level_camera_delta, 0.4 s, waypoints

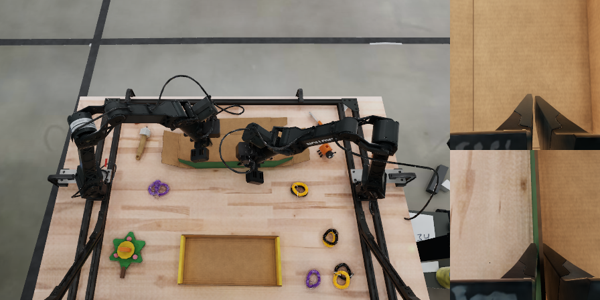R 43 1002 398, -59 81 0, -1 -1 100, 2. L -69 991 468, 38 92 -1, 1 -1 -100, 1. Camera 1047, -1 91 41, 100 1 0

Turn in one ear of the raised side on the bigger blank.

R500500500500500500498 L486492485500500504501
